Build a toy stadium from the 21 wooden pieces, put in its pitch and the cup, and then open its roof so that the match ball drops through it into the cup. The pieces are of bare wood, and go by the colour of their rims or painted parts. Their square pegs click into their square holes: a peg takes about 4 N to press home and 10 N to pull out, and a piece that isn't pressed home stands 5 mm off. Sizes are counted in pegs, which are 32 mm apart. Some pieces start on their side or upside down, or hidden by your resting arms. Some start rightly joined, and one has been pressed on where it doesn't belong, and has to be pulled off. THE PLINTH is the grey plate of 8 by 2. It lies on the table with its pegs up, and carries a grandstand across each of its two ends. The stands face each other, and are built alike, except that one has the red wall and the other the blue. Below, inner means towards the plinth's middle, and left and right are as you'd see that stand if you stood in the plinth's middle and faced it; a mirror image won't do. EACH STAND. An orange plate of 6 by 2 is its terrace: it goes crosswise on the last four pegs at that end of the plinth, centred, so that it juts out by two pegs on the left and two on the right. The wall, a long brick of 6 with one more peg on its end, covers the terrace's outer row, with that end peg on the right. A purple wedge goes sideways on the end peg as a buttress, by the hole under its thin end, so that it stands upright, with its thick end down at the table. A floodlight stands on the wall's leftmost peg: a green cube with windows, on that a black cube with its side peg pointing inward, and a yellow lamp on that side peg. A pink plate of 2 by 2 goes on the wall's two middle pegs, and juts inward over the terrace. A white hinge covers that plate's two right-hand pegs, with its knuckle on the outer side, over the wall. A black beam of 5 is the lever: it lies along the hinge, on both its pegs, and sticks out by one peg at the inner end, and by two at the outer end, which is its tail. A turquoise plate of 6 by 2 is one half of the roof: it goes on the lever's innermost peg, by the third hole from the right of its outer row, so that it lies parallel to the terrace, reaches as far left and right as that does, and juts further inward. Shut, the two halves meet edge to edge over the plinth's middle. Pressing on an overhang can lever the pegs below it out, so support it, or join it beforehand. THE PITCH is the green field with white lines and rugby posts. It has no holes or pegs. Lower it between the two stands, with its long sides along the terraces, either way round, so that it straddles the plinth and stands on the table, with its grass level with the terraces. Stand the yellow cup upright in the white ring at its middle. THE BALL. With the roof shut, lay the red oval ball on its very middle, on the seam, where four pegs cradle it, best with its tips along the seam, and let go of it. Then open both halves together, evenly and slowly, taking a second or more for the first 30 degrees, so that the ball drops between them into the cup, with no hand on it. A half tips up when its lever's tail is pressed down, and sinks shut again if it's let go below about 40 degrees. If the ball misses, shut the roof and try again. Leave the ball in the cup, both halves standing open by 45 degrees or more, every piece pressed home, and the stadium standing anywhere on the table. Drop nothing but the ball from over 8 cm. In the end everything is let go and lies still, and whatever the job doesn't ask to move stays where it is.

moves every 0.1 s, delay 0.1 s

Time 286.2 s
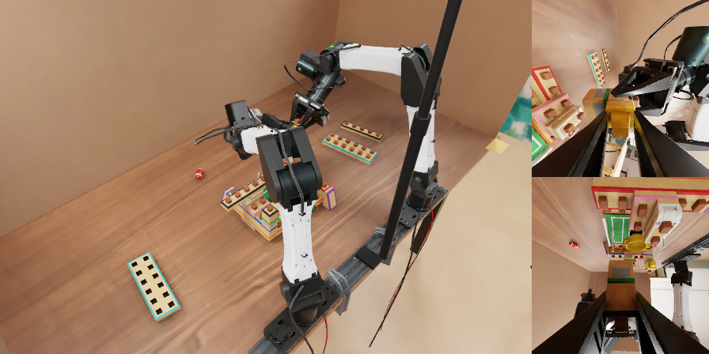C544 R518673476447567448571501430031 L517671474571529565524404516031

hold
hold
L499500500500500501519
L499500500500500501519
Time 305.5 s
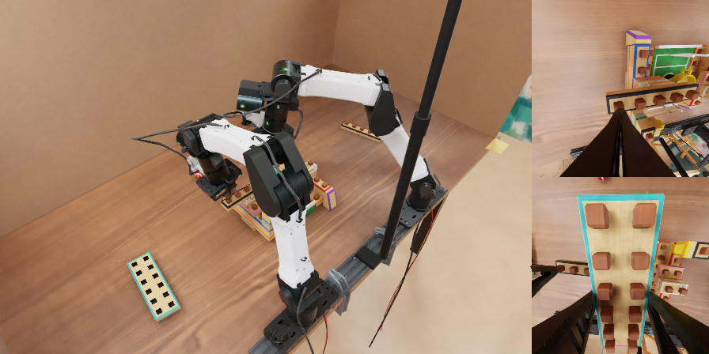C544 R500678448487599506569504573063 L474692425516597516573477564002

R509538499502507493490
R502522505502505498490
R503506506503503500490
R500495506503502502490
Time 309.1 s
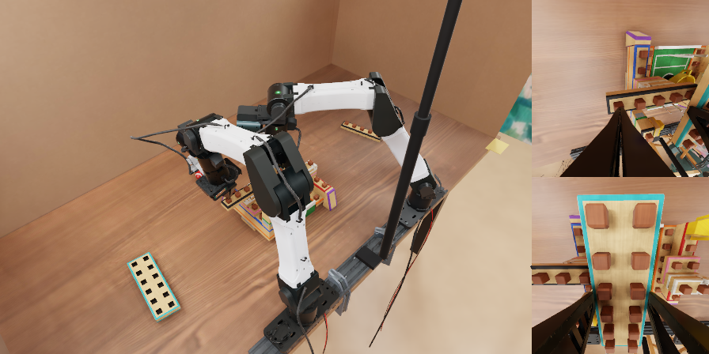C544 R503690446496600508574498567063 L473692425516597516573477564002

R499508497498500497490
R499505498499499498490
R498505498
R498505498
R499505498
R499505498
R499505498
R498505498
R498505498
R499505498
R500504498
R500502498
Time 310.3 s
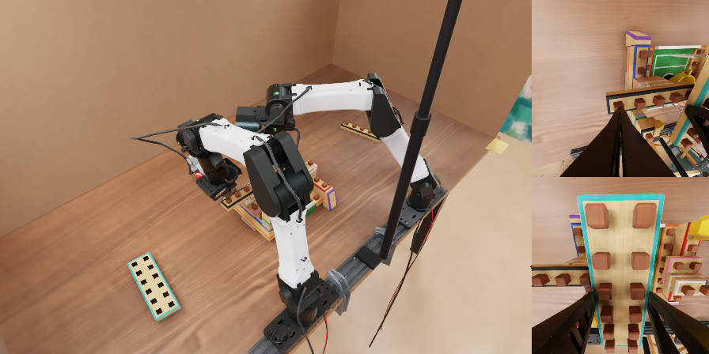C544 R503691446496600508574498567063 L473692425516597516573477564002

R500502499
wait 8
R506504498499500497490
R512506497498500493490
R514506496498500492490
R513506497499500493490
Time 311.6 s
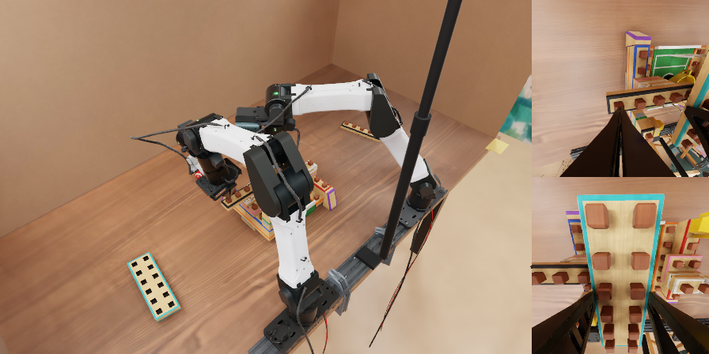C544 R504691446499600507574496567063 L473692425516597516573477564002

R514504497499500494490
R515502497499500494490
R510501499499500496490
R505501501500501498490
R503501502500501499490
R501500502501501500490
hold
R502500501
R502501500
R502501500
R502501501
R502500501
R502501501
R502501500
R502501500
R502501501
R502501501
R502500501
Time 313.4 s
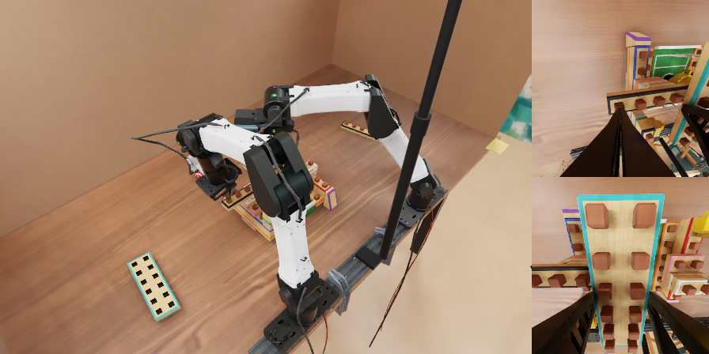C544 R504692446500600507574496567063 L473692425516597516573477564002

hold
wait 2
R504509498 L500503498499500500500
R507519497501499499490 L500506497497500500500
R511524497502500495490 L500509495496500499500
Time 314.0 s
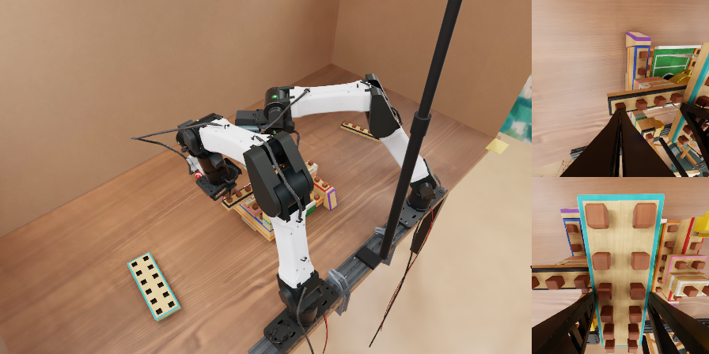C544 R504694446498600507574496567063 L473692425516597516573477564002

R515529497503500491490 L500512493495500499500
R515528498502500492490 L500512493495500499500
R514526499502500493490 L501511493495500499500
R515526499498500488490 L501511493495500499500
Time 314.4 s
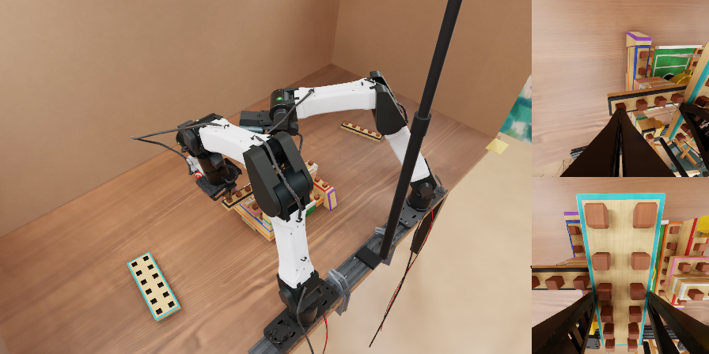C544 R504694446494600508575499567063 L473692425516597516573477564002

R514525500494500483490 L500512494495500499500
R515525499497500482490 L500512494495500499500
R515526496501499484490 L500511494495500499500
R511520497502499491490 L501507496497500499500
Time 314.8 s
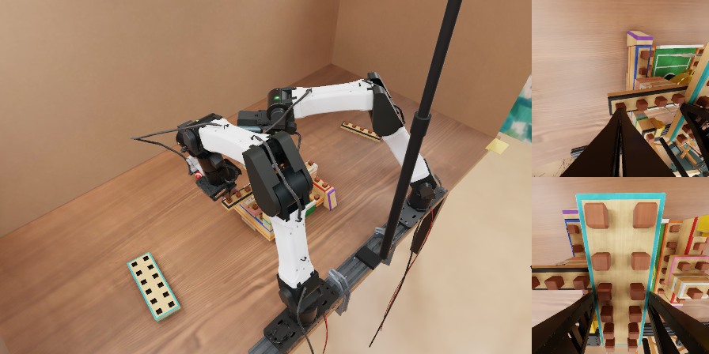C544 R504694445497600507575498567063 L473692424516598515573478565001

R506513500501500496490 L501503499499500499500
R503507501501500499490 L501500500501500500500
R499500501502500501490 L501497502502500500500
L501497501
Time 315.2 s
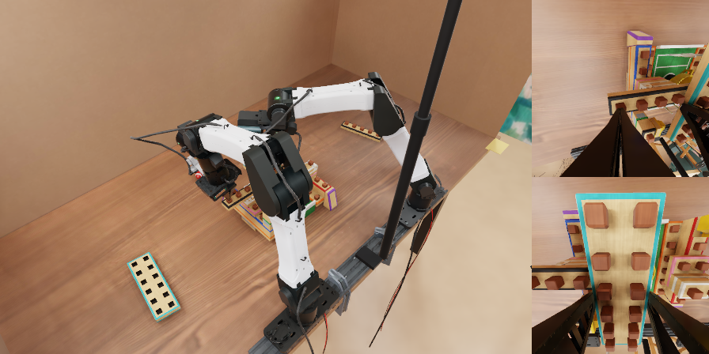C544 R504694445496600507575498566063 L473692424516598515573478565001

L500498501
L501498501
L501498501
L501498501
L500498501
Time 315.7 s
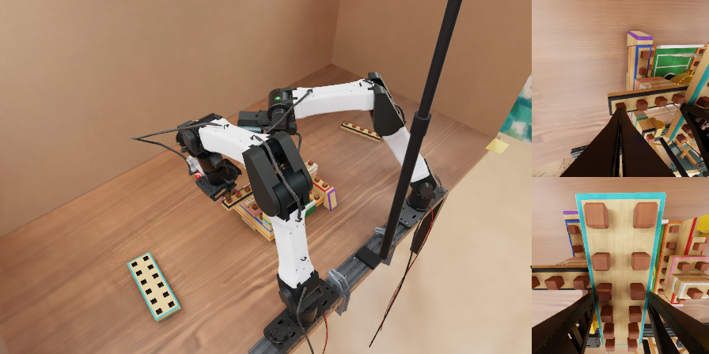C544 R504694445496600508575498566063 L473692424516598515573478565001

L501498501
L501498501
L501498501
L500498500
L500498500
L501498500
L501498500
R500501501500500500514 L501498500
R499501501500500500508 L501498500
L501498500
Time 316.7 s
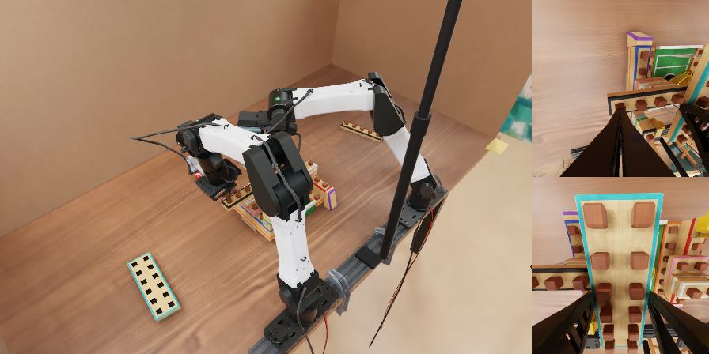C544 R504694446496600509575497566070 L473692425516597515573478565001

R498499499
R498499498
R498499498
R498499498
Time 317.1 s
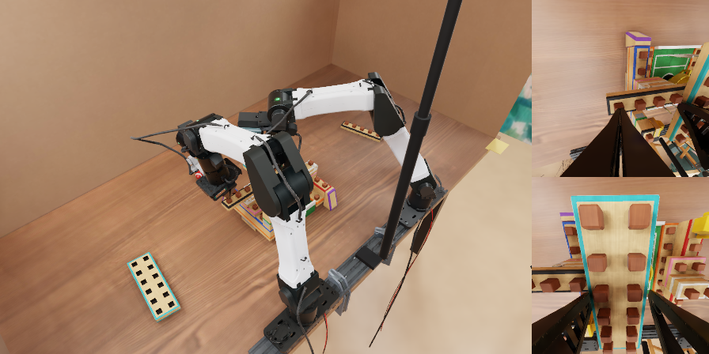C544 R504694446497599510575496566071 L473692425516597516573477564001

R498499498
R498499498
R496486497499500502500 L498482502500500501500
R494474496499500504500 L495464504501500502500
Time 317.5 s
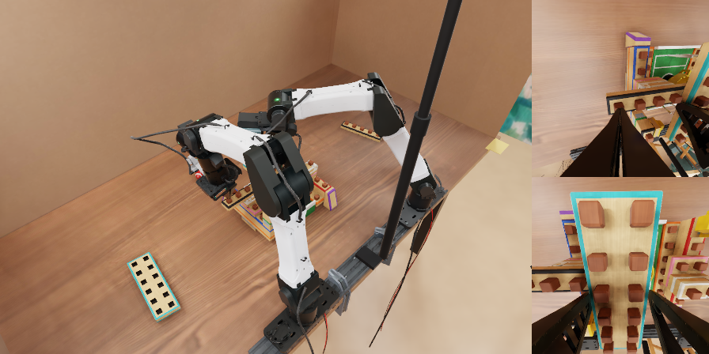C544 R505694446497600509575496566071 L474692425517597516573477564001

R497468496500500503500 L476459502507500505500
R503469496500500501500 L458466499512500508500
R503481496 L444492481512501509500
R499492497 L438509471513503511500
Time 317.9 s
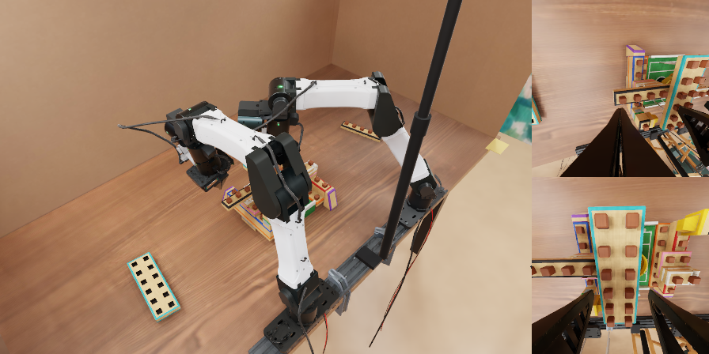C544 R505685445497600509575497566071 L466682423512597523573476564001

R498498497 L439521464512505513540
R499499497 L446525458510507514540
R499497497 L450526454508508516540
R499497497 L453525451507508517540
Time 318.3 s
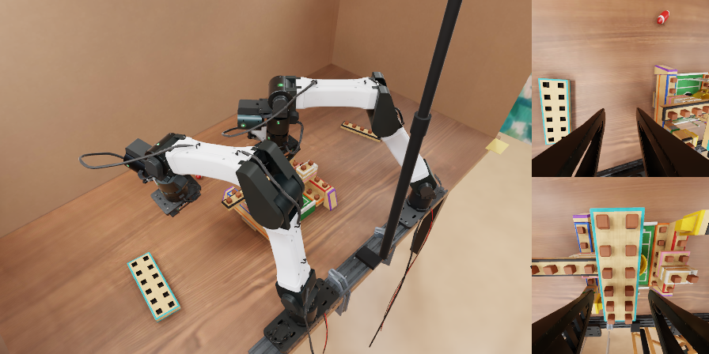C544 R505685445497600509575497566071 L443689411496593536575479563046

R499497497 L459529447505507517538
R500498499 L464532445503507518519
R500499500 L474539449501507515506
L480543454499507512500
